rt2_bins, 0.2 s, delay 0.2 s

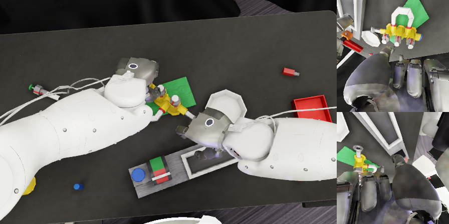R 361 -68 127, -8 15 -99, -88 -48 0, 42, tips -51 -72 201, -49 -122 199, -28 -76 99, -8 -78 92, 10 -84 81. L 526 14 157, 3 -17 -99, 100 10 2, 25, tips -43 83 198, -42 117 199, -19 77 101, 2 79 94, 19 86 84. Camera 241 7 956, 25 -2 -97, -10 -100 0

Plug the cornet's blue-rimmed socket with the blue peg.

0 128 128 128 128 128 128 136 128 128 128 128 128 128 128 128 128 128 128 128 128 128 128 131 143 125 128 128 133 188 128 128 128 128 128 128 128 128 128 128 128 128 128 128 128
